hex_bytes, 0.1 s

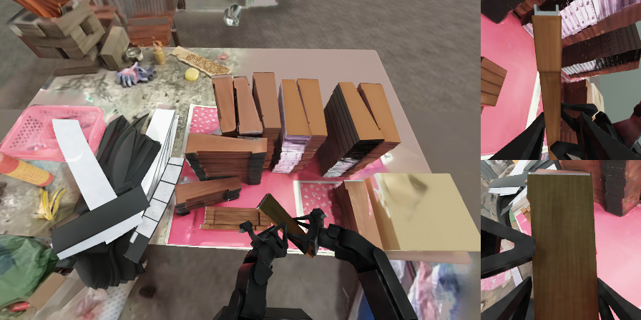R 166 668 72, -80 50 33, 54 39 74, 66. L 120 640 71, 54 39 75, 50 -86 8, 37. Base. Camera 806, -1 90 43, 100 1 0

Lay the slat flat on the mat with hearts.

78B8B57F974A76688E8BA84D7C47357F787F7AC9E8800800800
